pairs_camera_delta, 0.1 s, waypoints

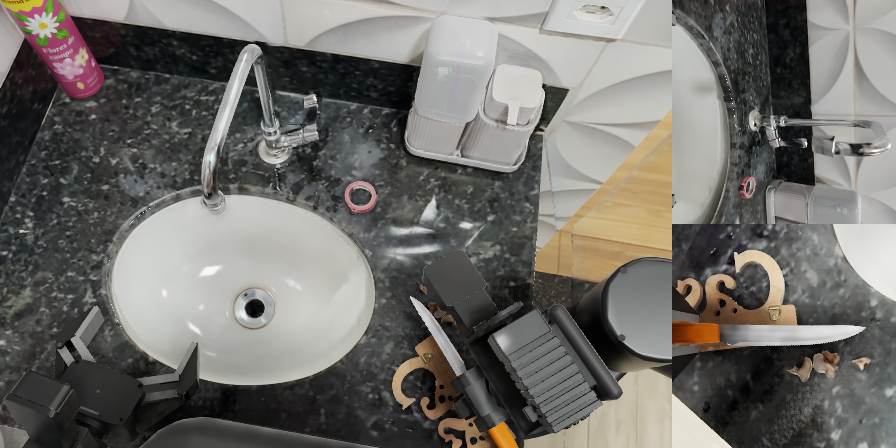R 159 193 681, 0 38 93, 88 -45 18, 17. L -196 102 660, 32 -73 60, 94 31 -13, 107. Camera 753, 0 -36 -93

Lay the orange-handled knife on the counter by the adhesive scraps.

R: position x=+8 y=-35 z=+5 rotation rx=+0.6 ry=+1.8 rz=+4.5 grip=-15
